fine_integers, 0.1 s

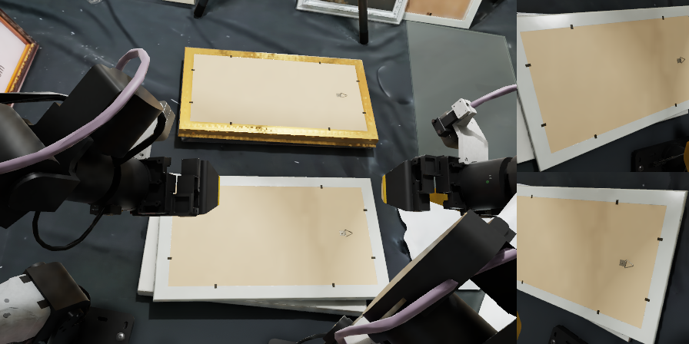R 212 -250 207, 23 50 -83, 33 -85 -42, 94. L 144 65 211, 38 -42 -82, -2 -89 45, 94. Camera -116 -25 730, 52 -2 -86, 14 -98 11
21209,-25030,20690,-25886,-3636,-4313,9400,14446,6465,21065,26302,986,5281,9400

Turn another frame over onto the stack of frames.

20976,-24849,20768,-25860,-3627,-4256,9400,14908,7025,20975,26550,1314,5662,9400
